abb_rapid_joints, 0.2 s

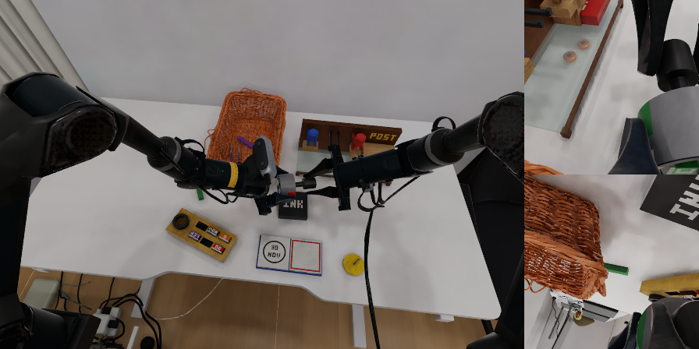R joints 4 127 -61 78 51 5, 354 -114 125, 7 76 -64, -91 -21 -35, 33. L joints -31 131 -61 53 -44 -15, 342 -56 127, 27 -82 -51, -96 -25 -11, 56. Camera -1 -35 681, 55 6 -83, 10 -99 0
T_ROB_R: MoveAbsJ [4.5,126.9,-60.6,78.2,50.6,4.9], vmax, fine, tool0;
T_ROB_R: g_MoveTo 33.2;
T_ROB_L: MoveAbsJ [-31.0,131.3,-60.6,53.4,-43.9,-14.6], vmax, fine, tool0;
T_ROB_L: g_MoveTo 55.9;

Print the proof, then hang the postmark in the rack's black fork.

T_ROB_R: MoveAbsJ [4.7,126.8,-60.8,78.6,50.3,4.7], vmax, fine, tool0;
T_ROB_R: g_MoveTo 13.3;
T_ROB_L: MoveAbsJ [-30.9,131.3,-60.5,53.4,-43.8,-14.7], vmax, fine, tool0;
T_ROB_L: g_MoveTo 43.4;
